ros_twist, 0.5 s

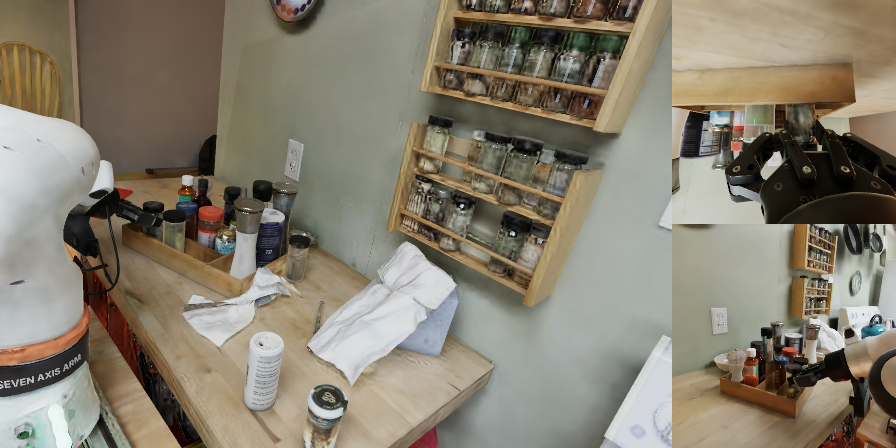R 301 403 83, 85 16 -50, -19 98 0, 40. Camera -74 -515 520, 69 62 -37, 71 -68 18

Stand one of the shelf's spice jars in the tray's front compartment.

twist: {linear: {x: 0.000, y: 0.000, z: 0.001}, angular: {x: 0.00, y: 0.00, z: 0.00}}
gripper: {position: 0.054}
